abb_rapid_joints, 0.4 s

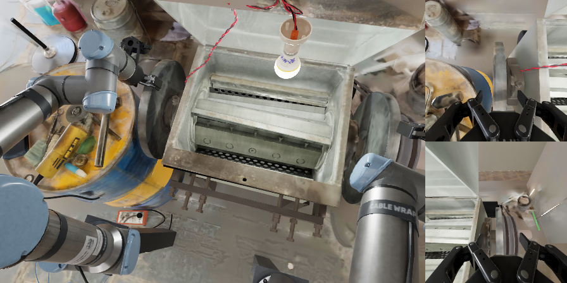R joints -105 -88 -120 -26 99 -13, 523 -543 244, 60 0 -80, 0 -100 0, 87. L joints -78 -99 -115 -43 87 11, 564 273 121, 22 0 -98, 0 -100 0, 85. Camera 173 -168 891, 29 19 -94, 25 -96 -12
T_ROB_R: MoveAbsJ [-105.5,-88.3,-120.4,-25.9,99.3,-12.8], vmax, fine, tool0;
T_ROB_R: g_MoveTo 87.1;
T_ROB_L: MoveAbsJ [-78.2,-99.3,-115.4,-43.1,87.4,11.1], vmax, fine, tool0;
T_ROB_L: g_MoveTo 85.2;

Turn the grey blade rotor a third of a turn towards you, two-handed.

T_ROB_R: MoveAbsJ [-105.7,-86.1,-118.3,-30.1,99.4,-13.1], vmax, fine, tool0;
T_ROB_R: g_MoveTo 87.2;
T_ROB_L: MoveAbsJ [-78.2,-96.1,-112.8,-48.8,87.4,11.1], vmax, fine, tool0;
T_ROB_L: g_MoveTo 87.1;
